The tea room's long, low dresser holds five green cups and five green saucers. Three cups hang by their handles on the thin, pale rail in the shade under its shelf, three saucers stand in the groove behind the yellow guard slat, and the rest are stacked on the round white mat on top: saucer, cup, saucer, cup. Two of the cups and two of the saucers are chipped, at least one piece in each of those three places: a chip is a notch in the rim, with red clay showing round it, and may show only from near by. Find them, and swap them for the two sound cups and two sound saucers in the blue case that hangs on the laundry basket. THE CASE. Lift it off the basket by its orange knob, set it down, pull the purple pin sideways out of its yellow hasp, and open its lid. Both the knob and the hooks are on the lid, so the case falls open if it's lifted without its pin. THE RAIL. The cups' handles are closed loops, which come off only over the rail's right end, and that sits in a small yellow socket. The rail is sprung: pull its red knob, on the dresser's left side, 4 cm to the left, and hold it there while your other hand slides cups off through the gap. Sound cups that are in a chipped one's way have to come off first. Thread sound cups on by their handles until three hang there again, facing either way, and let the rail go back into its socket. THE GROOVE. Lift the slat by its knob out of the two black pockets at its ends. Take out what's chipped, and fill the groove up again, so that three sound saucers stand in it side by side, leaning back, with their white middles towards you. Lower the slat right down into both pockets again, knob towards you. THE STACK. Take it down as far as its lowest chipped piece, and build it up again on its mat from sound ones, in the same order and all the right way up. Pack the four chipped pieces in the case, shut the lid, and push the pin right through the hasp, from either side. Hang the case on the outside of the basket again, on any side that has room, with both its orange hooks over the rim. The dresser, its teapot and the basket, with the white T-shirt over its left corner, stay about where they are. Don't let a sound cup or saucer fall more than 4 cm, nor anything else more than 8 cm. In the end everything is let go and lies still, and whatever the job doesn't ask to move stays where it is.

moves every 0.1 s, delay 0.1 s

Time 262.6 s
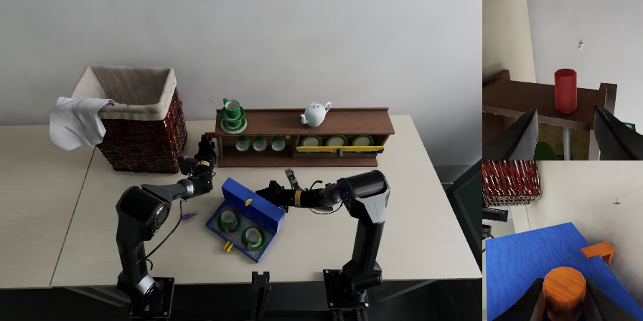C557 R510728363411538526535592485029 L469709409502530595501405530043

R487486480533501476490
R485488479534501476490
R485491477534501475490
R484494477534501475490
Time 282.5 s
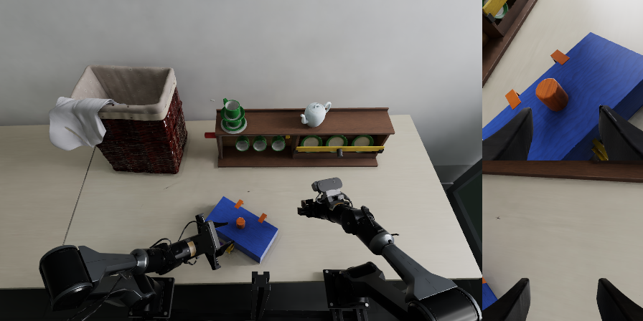C557 R556715351474577558597520516051 L488719328572549548534535413053

R572478506482520488500 L505497507493481489500
R562481503484517490500 L505498507494479488500
R553485502485515491500 L506497508494477488500
R538489501489511494500 L506498507494474487500
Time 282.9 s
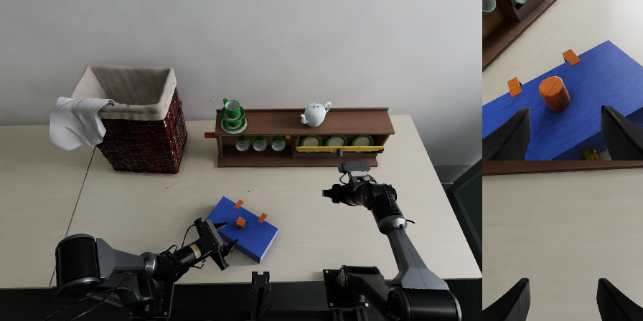C557 R579708354497589545600507493051 L490720329566547558555522420055

R527491501493508496500 L506501506494471486500
R515495501496505498500 L505504505495471487500
R508497501498503499500 L504505504496473487500
R504498502 L503504503498479490500
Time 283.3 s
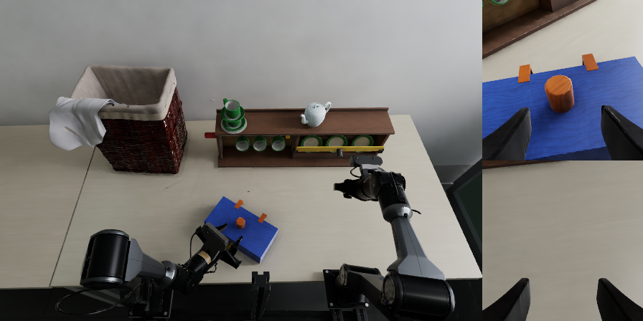C557 R587706354504592538599501485051 L491722330552544573579508439055

R502498503 L503502502500485492500
R502498503 L503499502501491495500
R502498503 L502497502501496497500
R501498502 L502496501
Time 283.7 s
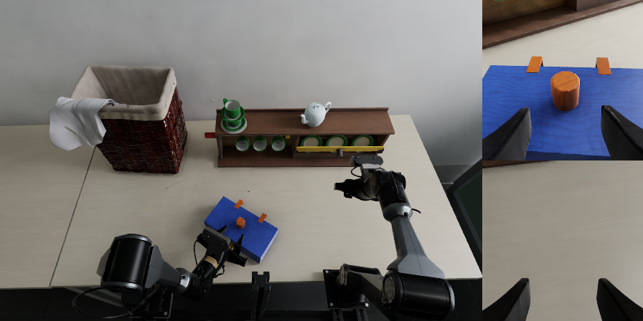C557 R587706354505593537599501484051 L492724330543542580588501452055

L503497501
L503497501
L503496501
L502497501
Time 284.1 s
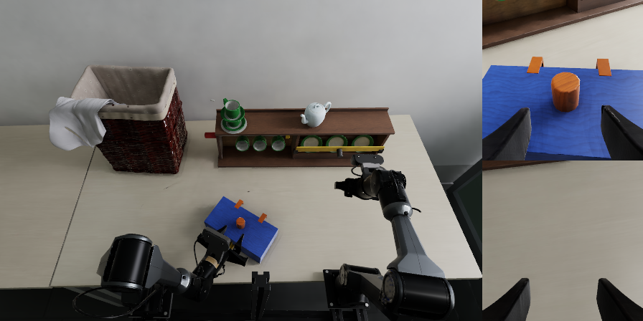C557 R587705354505593537599501484051 L492724330542542580588501453055

L501498500
hold
hold
hold
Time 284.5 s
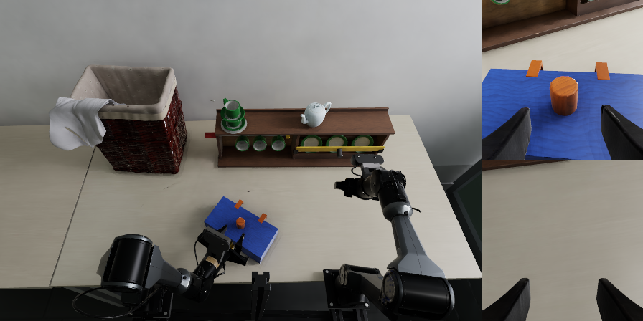C557 R587705354505593537599501484051 L492723331543541581588501453055

hold
L504505507501498500500
L509509514501497500500
L510510518501496499500
L511508519
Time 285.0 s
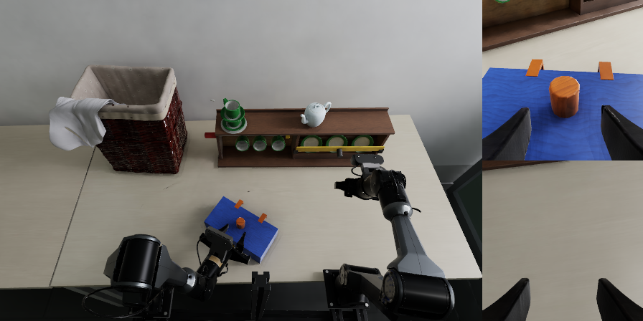C557 R587705354505593537599501484051 L493725333540541582589502455055

L510507518
L510506517
L509505514
L508505512
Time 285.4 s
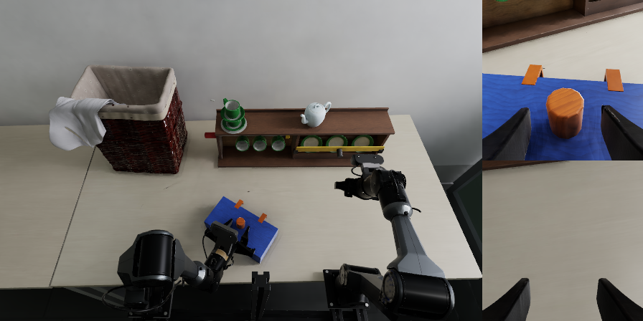C557 R587705354505593537599501484051 L496728339539540583590502457055

L505503508
L502502504
L501501502500501499460
L501501501499500499460
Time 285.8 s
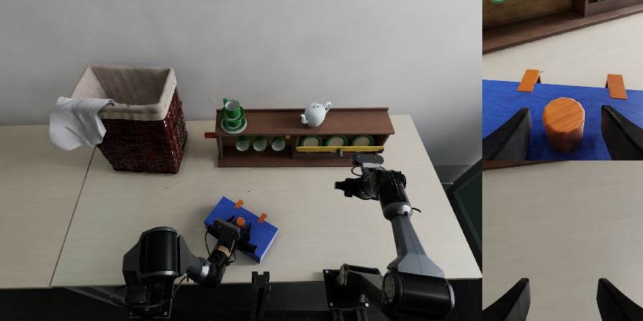C557 R587705354505593537599501484051 L498729341539539583590501457047

L500500501500500499460
L500500501500500500472
L500500501499500500472
L500500501499500500472
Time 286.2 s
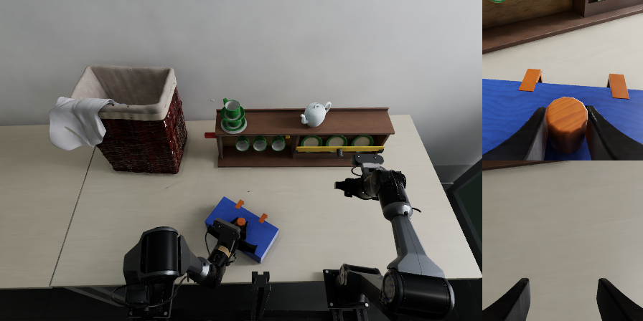C557 R587705354505593537599501484051 L498729341539539583590501457029

hold
hold
hold
hold
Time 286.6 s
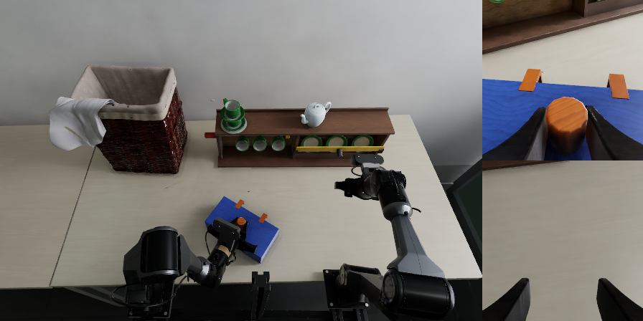C557 R587705354505593537599501484051 L498729341540539583590501457029

L500490500
L500480500
L493469506500502500490
L487459515502502499490
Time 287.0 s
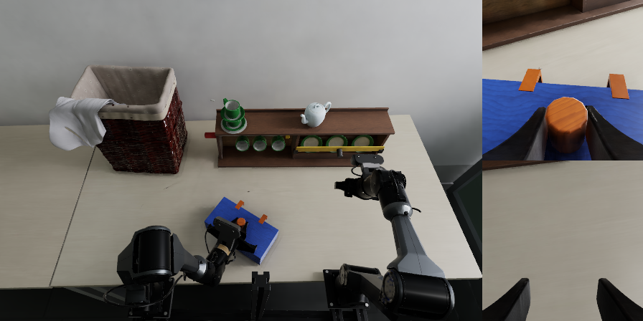C557 R587705354505593537599501484051 L497727340540544581590501455029

L475449526505503498490
L467445532506505499490
L461444533506504500490
L460445531506504500490
